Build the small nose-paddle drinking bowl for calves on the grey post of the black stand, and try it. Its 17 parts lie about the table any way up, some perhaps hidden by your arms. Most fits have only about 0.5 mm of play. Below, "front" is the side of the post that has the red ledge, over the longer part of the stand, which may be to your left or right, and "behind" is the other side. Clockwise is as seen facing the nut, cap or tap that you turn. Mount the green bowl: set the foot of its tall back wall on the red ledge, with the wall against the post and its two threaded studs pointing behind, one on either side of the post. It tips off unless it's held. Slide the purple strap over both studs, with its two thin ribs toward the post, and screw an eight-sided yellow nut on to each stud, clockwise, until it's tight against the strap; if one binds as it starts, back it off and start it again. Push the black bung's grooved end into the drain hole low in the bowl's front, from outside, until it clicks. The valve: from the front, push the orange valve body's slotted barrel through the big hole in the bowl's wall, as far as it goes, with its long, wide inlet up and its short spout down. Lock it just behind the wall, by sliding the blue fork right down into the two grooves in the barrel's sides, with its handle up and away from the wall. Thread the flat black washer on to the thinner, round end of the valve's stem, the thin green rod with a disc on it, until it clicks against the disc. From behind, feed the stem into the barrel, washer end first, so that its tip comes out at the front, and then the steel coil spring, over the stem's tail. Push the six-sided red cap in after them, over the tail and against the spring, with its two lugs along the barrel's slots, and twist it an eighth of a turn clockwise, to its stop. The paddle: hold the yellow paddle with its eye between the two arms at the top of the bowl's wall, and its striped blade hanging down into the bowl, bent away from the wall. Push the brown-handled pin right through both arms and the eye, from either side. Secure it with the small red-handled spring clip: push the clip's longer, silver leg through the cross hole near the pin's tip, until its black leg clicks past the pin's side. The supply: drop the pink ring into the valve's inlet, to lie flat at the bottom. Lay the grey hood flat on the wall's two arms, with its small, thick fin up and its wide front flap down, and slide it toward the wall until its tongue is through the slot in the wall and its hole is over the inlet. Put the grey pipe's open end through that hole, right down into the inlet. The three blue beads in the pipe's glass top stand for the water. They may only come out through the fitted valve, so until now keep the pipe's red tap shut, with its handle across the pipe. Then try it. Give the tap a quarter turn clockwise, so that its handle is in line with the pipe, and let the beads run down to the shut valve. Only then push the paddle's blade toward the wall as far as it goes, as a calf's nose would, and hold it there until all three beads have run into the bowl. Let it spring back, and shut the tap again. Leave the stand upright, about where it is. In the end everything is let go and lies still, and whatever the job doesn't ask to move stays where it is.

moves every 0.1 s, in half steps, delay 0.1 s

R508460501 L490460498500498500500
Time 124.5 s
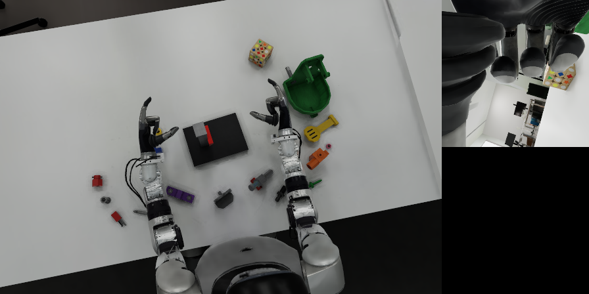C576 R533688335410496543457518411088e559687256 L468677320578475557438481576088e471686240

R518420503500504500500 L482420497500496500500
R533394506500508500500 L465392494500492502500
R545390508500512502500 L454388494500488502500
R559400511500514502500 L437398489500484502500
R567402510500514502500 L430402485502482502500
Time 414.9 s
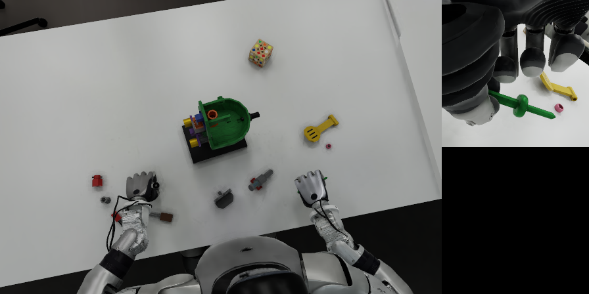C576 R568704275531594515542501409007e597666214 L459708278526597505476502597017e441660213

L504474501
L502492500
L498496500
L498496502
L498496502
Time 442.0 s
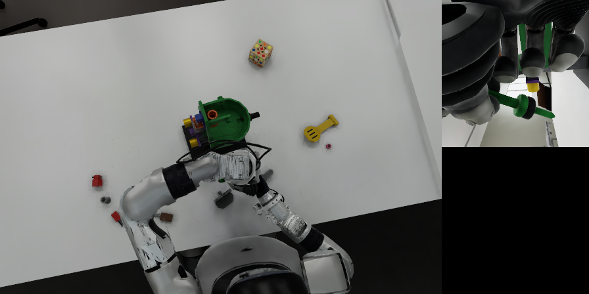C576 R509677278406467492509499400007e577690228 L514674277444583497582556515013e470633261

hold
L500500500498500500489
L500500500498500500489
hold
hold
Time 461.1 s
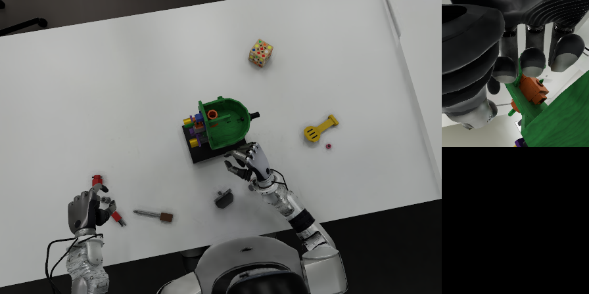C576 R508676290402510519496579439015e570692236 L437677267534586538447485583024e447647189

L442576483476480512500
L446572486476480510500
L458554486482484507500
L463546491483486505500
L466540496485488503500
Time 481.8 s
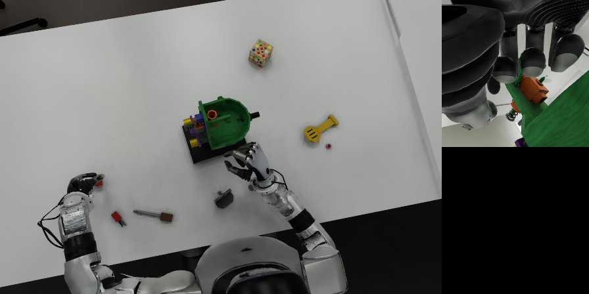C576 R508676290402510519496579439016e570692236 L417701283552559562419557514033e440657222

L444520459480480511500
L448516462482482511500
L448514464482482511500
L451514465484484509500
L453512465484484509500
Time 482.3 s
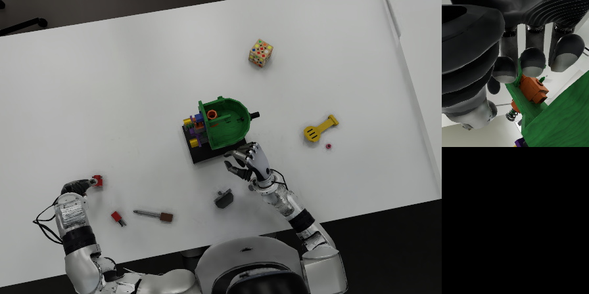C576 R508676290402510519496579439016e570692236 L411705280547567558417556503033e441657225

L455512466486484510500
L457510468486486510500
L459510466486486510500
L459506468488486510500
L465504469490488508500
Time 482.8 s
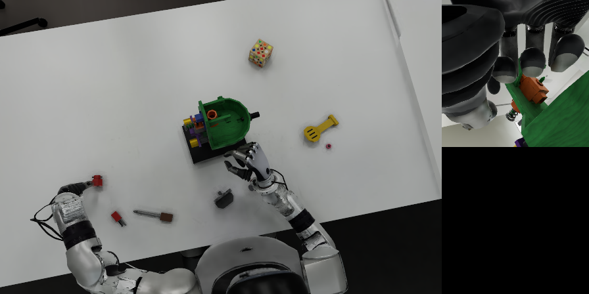C576 R508676290402510519496579439016e570692236 L408707278544571555416555497033e441657228

L470502474492488509500
L472502475494490509500
L472500475494490509500
L474500477495490507500
L477498482497492508500
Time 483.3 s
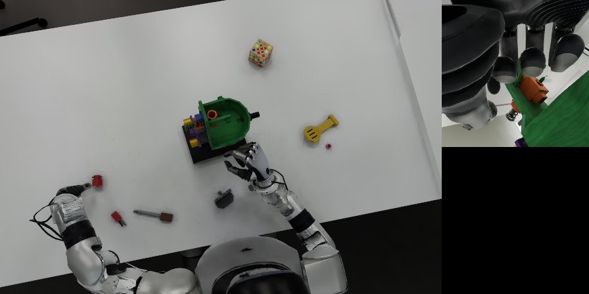C576 R508676290402510519496579439016e570692236 L407708277542572555416553494033e442657229

L482498485497494506500
L493500493
hold
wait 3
L519496506
L537492511
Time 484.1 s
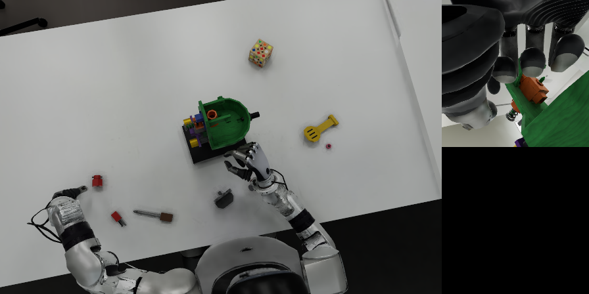C576 R508676290402510519496579439016e570692236 L404708274538575555414550491033e441657228

L546498516
L541506520
L529514519
L523520518
L516518515
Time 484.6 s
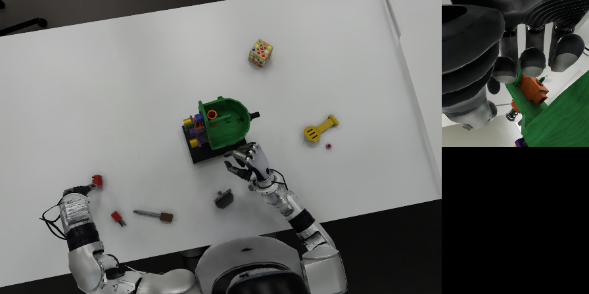C576 R508676290402510519496579439016e570692236 L411709277538575554414550490033e441659227

L512514512
L508508512502500498496
L508506512
L506504509
L508506510
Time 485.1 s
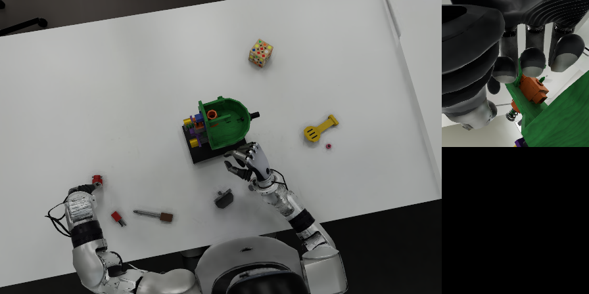C576 R508676290402510519496579439016e570692236 L412711277538575554414551490033e442661228

L508506510
L508506510
L508506510
L508506510
L511506508
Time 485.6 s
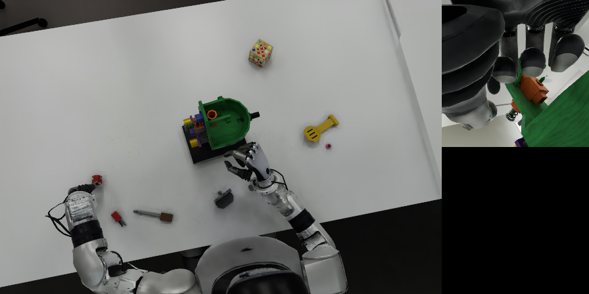C576 R508676290402510519496579439016e570692236 L412711278537575555414550489033e442661228

L511506508
L511506508
L509504506
L509504506
L509504506
L509504506500502498480
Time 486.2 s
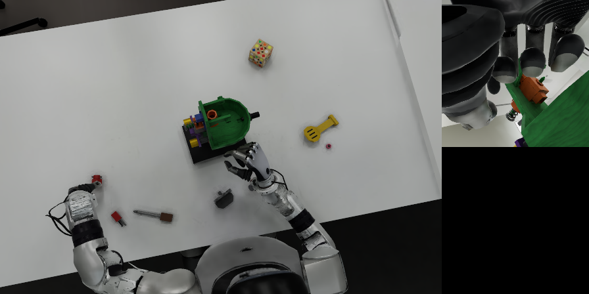C576 R508676290402510519496579439016e570692236 L412711278537575555414550489032e442661228

L507504505500502498480
L502502498500500500489
L500502498500500500489
L500502498500500500489
L500486498
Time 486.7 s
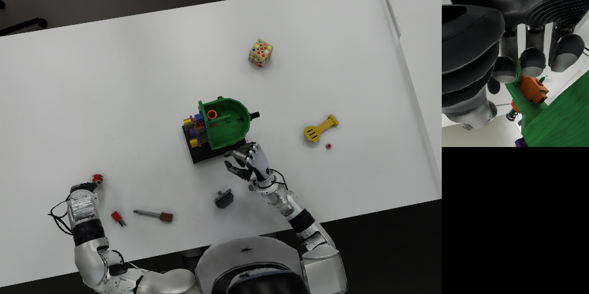C576 R508676290402510519496579439016e570692236 L413712279538574555414550491026e442661228

L500468498
L500442498
L495420503
L497440504
L499468504
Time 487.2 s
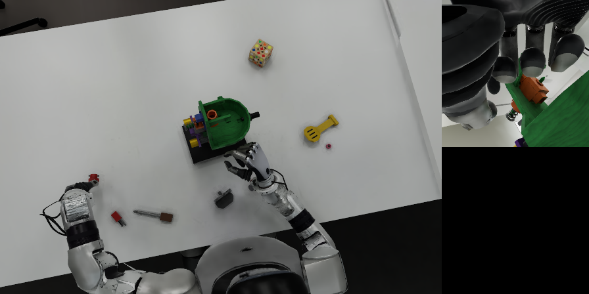C576 R508676290402510519496579439016e570692236 L413703279538575554414551491026e441657227

L498488502
L493488503
L491488503
L491488503
L493490503
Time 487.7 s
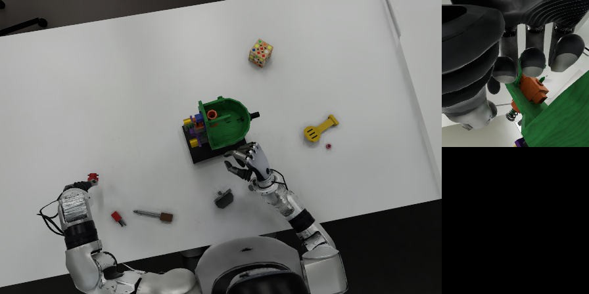C576 R508676290402510519496579439016e570692236 L414702278539575554415551491026e441656227

L495492503
L498496502
hold
hold
hold
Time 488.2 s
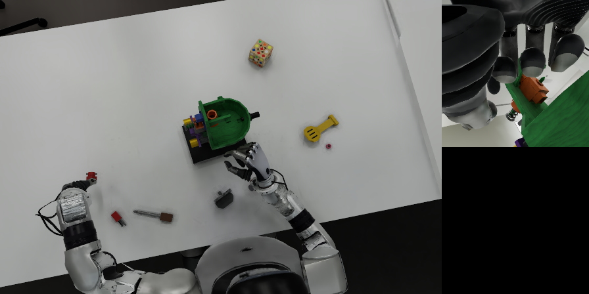C576 R508676290402510519496579439016e570692236 L413701279539574555415551491026e441656227

hold
L519490507504510509490
L538480515511522518490
L557470524516532521490
L559464531520534524490
L559460535520534526490
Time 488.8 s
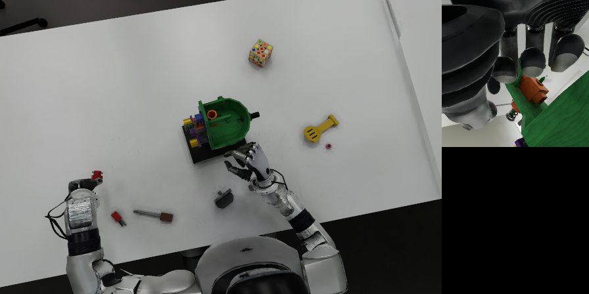C576 R508676290402510519496579439016e570692236 L419698281537576554409542504026e440657223

L559460533520534526490
L559464531520534526490
L558466529520534526490
L556466528520534526490e497488491
L554464528519534528490e497486495
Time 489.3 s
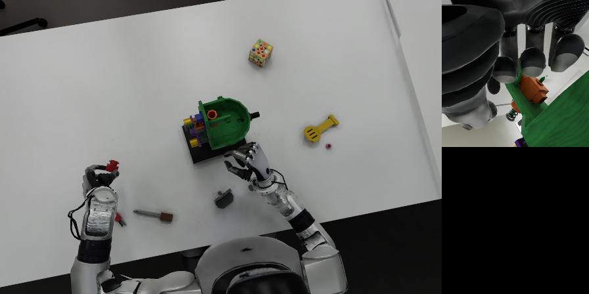C576 R508676290402510519496579439016e570692236 L431691287536576554408521532026e440658220

L557472524516534525490
L560474525516534523490
L554468528519532528490
L554468526519534528490
L554468526519534528490
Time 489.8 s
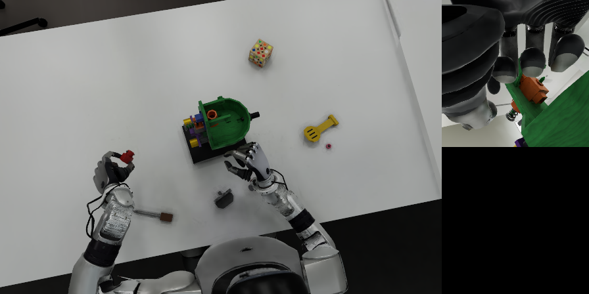C576 R508676290402510519496579439016e570692236 L444684292536576555417499556026e440656220

L554468526517534528490
L556468526517534528490
L555470524517532528490
L555474524517532528490
L555472524517532528490
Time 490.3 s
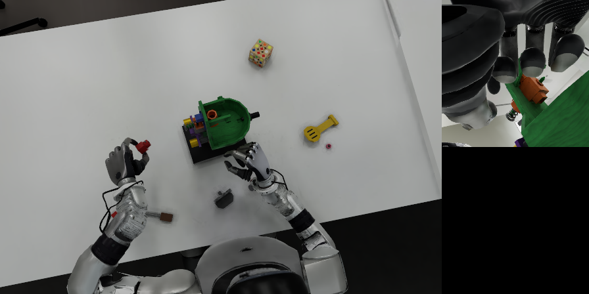C576 R508676290402510519496579439016e570692236 L455677298534575556436475573026e440654223

L557472524517534528490
L557474524516534525490
L540484517511524518490
L536488515508518514490
L532488512508516512490
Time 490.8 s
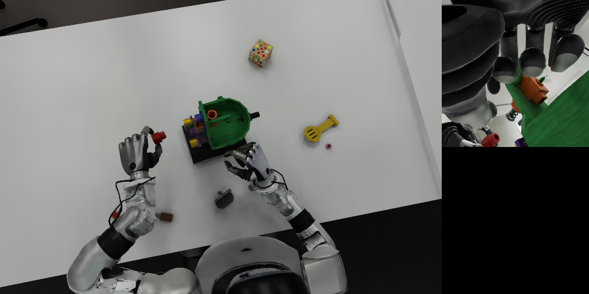C576 R508676290402510519496579439016e570692236 L465672302533575557459457580026e440652228

L534484514510516512490
L528488511508514510490
L523490510507510507490
L519494507504506503490
L519496507
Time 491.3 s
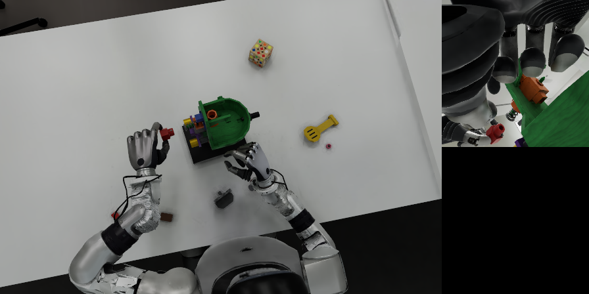C576 R508676290402510519496579439016e570692236 L471670304533575557469451582026e441652230

L519496509
L519494507
L519494507
L513494504
L509494504
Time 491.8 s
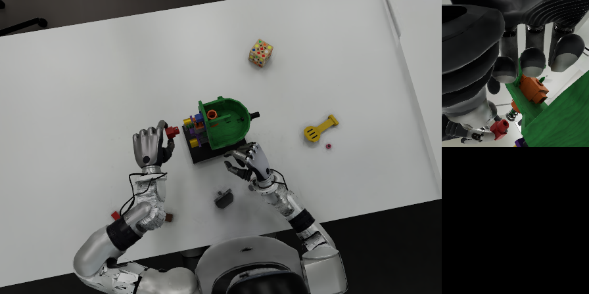C576 R508676290402510519496579439016e570692236 L474670305533575557470452582026e442653233

L506494503
L506494503
L508494503
L506492503
L504494503
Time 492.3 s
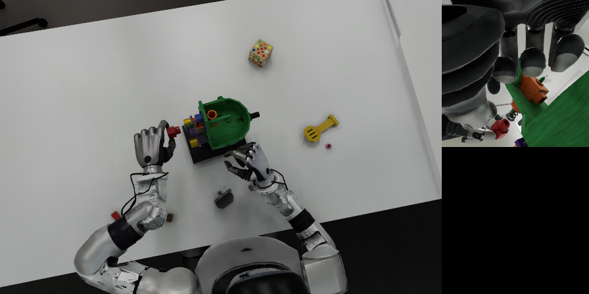C576 R508676290402510519496579439016e570692236 L474670306533575557470451582026e442653234

L502496502
L502496502
hold
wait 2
L506500503
L509500504
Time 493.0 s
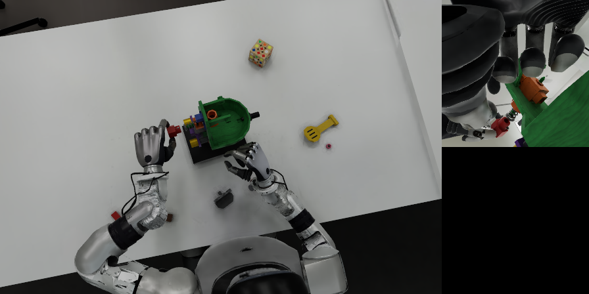C576 R508676290402510519496579439016e570692236 L475669306534575557470451582026e442654234

L509502504502498498490
L508504501
L508502501
L506502501
L508500501
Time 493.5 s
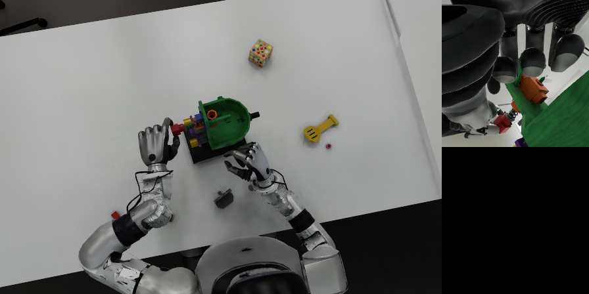C576 R508676290402510519496579439016e570692236 L477669307534574558469450581026e444655237

L508500501
L508500501
L508502501
L508502501
L508502501
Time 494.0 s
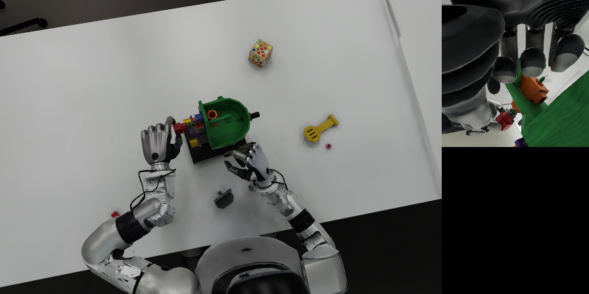C576 R508676290402510519496579439016e570692236 L479669308534574558469450581026e444655238

L508500501
L508500501
L504502501
hold
hold
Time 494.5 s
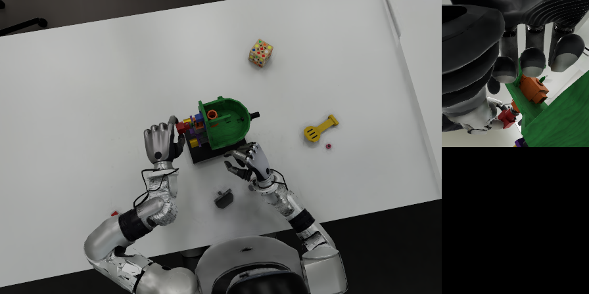C576 R508676290402510519496579439016e570692236 L480669308534574558469450581026e445656240

hold
L506500499
L510500502
L514500502
L512500502
L512500502
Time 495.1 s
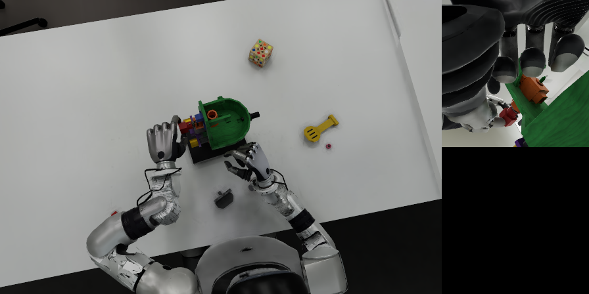C576 R508676290402510519496579439016e570692236 L482669308534574558469450581026e446656242

L510500502
L510500502
L510502502
L511502504
L509502504
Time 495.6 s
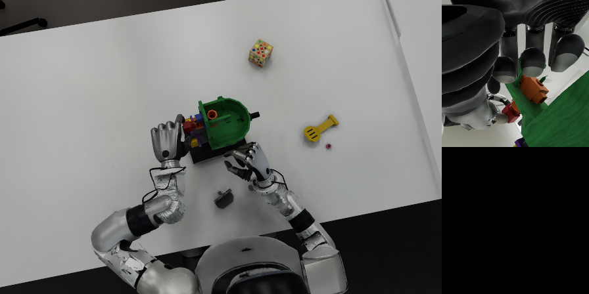C576 R508676290402510519496579439016e570692236 L484669309534574558469450581026e448657244

L509502504
L511502504
L514500502
L514500502
L514500501
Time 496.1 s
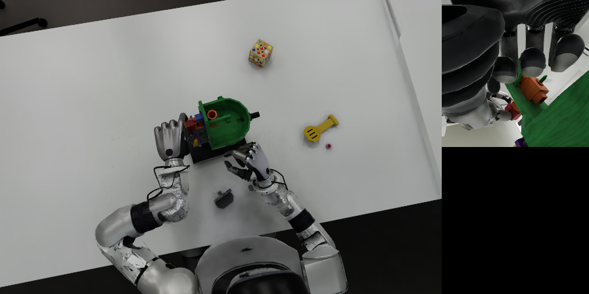C576 R508676290402510519496579439016e570692236 L486669310533574559469450581026e450657246

L516500501
L514500499
L514500499
L514500499499506496490
L514500499499506496490
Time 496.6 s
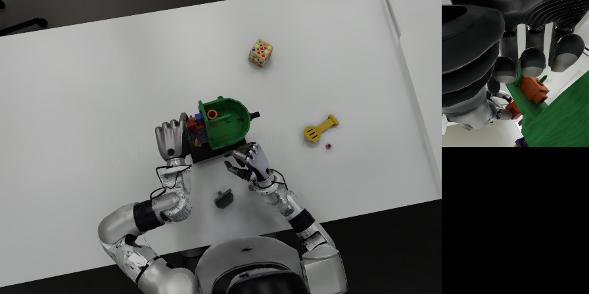C576 R508676290402510519496579439016e570692236 L486669310531574559468450580026e451658247

L514500499499506496490
L514500499498506498490
L514500499500506498490
L512500500
L512500500
L510500500
L511500498
L513500498
L513500498500506498490
L513500498
L513500498
L513500498514506502490
L509502497529504509490
L509500497540504513490
L507500497542504516490
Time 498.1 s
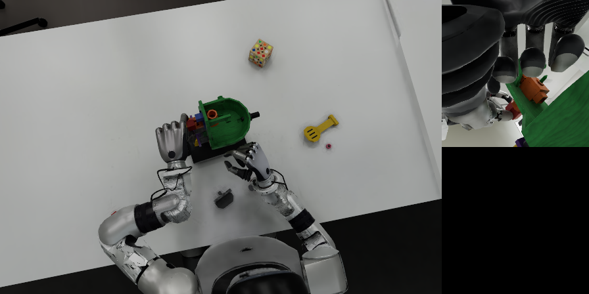C576 R508676290402510519496579439016e570692236 L486669310529569566470441575026e450660246

L506500499542504516490
L506502499542502514490
L504502499544502514490
L504502499544502516490
L504502499542502516490
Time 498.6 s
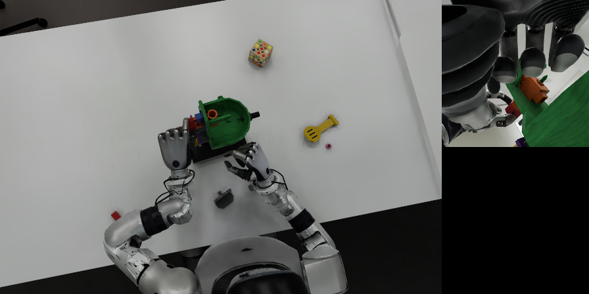C576 R508676290402510519496579439016e570692236 L487669310523547585479417552026e451666243

L504502499542502516490
L504502499542502516490
L504502499542502518490
L504502499536502515490
L502502498528502513490
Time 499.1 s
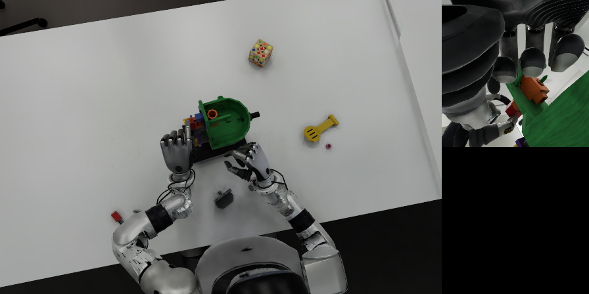C576 R508676290402510519496579439016e570692236 L487669309519521596490403523026e454671242

L500502498515502507490
L498502498505502505490
L496502497498502502490
L496502497e496508487
L494502497496500499490e497508485
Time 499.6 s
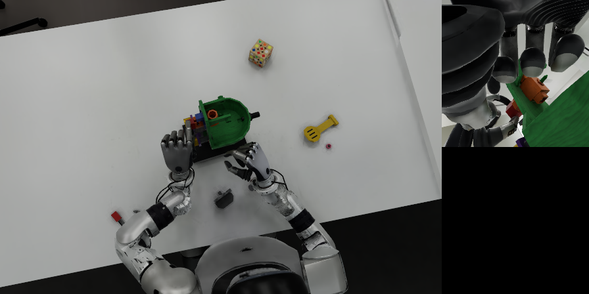C576 R508676290402510519496579439016e570692236 L487669310520513597493401515026e455673242

L492502497496500499490
L494502497
L494502497
L496502497
L496502497
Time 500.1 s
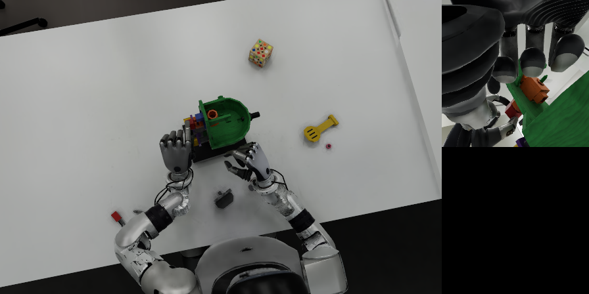C576 R508676290402510519496579439016e570692236 L486669309522515596492402517026e454674241

L496502497
L496502499
L496502499
L496502499
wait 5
L498502500500498500514
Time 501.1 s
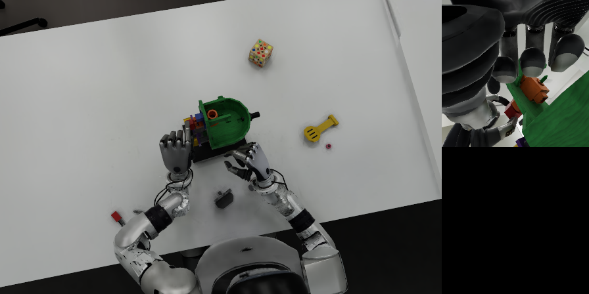C576 R508676290402510519496579439016e570692236 L486669309522515596492402517026e454673240

L498502500500498500512
L498502500500498500505
hold
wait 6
R526510511499504484500
R553520524495508469500
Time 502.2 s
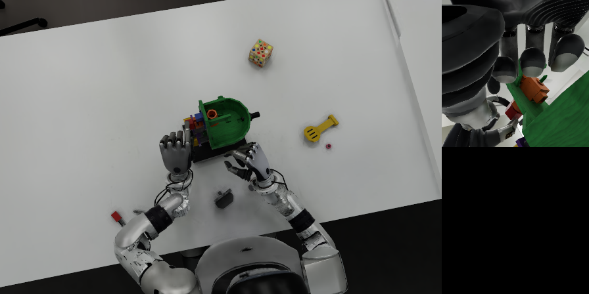C576 R508677290403512519498579439016e571692236 L486670309521515597492402517030e454674240

R547512521496508475500
R551508523494508477505
R560514527495508469505
R551512523496508475500
R552512526496508475505
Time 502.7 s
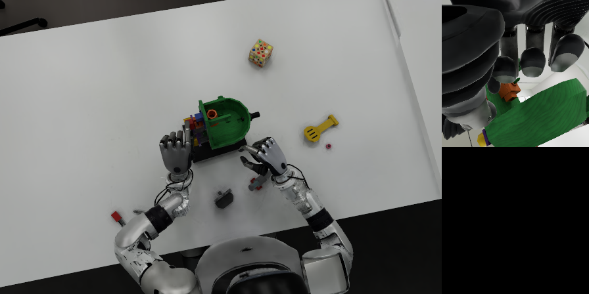C576 R519681294409535523514576437018e579688236 L486670309521515597492402517030e454674240

R562516529494510468500
R551512523494508475500
R554512526494510475500
R564514530495510469500
R554512526496508475500
